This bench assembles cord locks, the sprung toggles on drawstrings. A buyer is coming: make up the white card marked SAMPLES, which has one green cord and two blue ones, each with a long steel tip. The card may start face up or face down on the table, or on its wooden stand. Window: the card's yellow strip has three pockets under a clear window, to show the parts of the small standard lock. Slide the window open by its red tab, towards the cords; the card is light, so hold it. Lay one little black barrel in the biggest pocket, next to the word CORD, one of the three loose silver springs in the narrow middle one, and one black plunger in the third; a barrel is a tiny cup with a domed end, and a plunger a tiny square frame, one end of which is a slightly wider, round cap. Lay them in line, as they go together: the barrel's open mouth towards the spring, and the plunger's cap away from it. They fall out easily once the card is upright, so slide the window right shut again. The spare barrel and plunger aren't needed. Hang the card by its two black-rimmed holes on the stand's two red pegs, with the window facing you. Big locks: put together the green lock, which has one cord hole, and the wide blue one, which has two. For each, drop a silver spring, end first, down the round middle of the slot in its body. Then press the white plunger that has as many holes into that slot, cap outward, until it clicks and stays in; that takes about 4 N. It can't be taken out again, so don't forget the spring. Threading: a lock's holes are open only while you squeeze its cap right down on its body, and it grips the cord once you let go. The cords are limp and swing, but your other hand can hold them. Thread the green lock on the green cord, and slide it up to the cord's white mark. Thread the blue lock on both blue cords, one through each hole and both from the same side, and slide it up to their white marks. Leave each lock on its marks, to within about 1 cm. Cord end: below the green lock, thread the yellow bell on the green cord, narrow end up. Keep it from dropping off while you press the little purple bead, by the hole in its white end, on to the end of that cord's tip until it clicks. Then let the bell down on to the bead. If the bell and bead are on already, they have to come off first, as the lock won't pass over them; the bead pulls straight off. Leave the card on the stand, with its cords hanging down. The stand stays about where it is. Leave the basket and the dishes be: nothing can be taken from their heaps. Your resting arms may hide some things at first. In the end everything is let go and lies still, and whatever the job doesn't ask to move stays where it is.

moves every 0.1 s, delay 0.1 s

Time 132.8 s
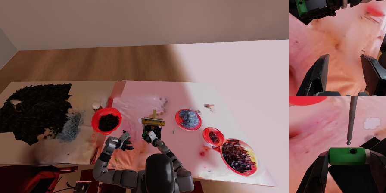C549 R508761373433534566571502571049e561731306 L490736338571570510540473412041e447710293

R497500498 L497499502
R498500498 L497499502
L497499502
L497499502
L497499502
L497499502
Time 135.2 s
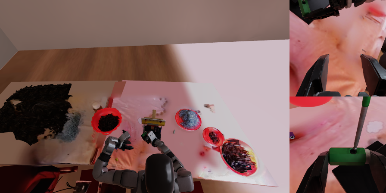C549 R506759372432534565569501572049e562731305 L489736339570571511541473413041e447709292

R500498500
R500496500
R501494500
R501493500
R500491500
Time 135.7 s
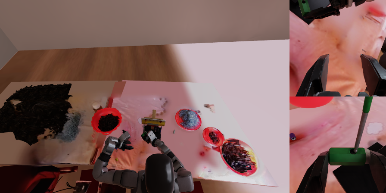C549 R506758372432534565569501572049e562731305 L489736339570571511541473413041e447709292

R501491501
R501490501
R501488501
R501485501
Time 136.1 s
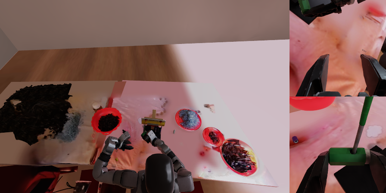C549 R506755371432535564569501573049e563731305 L489736339570571511541473413041e447709292

R501483502
R501482503500505501490
R501480503501509501490
R501479504501516501490
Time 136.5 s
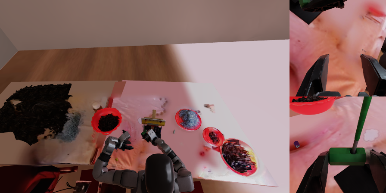C549 R507749372435535568573500569049e563731304 L489736339570571511541473413041e447709292

R500481503500519501490
R502481504500522501490
R504482505500522500490
R504483504500522500490
